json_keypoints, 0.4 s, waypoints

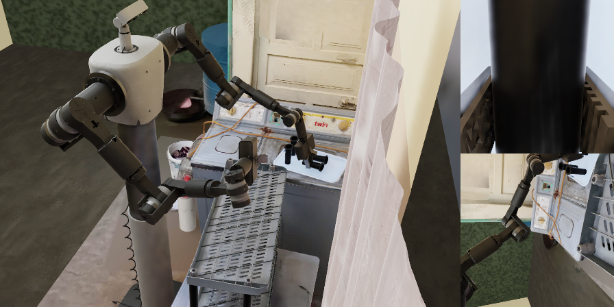R 573 -160 783, -6 94 -34, 13 -33 -94, 80. L 656 528 294, 32 -6 -95, -20 -98 0, 31. Camera 963 -1469 1715, -29 77 -56, 94 35 0
{"right": {"points": [579.7, -273.1, 823.4, 566.0, -144.0, 829.9, 579.5, -176.5, 736.4]}, "left": {"points": [618.2, 535.9, 408.0, 651.2, 503.3, 294.4, 661.5, 553.2, 294.5]}}

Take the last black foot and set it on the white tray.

{"right": {"points": [579.1, -271.5, 820.7, 564.9, -142.4, 827.1, 578.5, -175.1, 733.6]}, "left": {"points": [618.8, 536.2, 404.2, 649.7, 494.5, 290.5, 664.5, 562.5, 290.9]}}
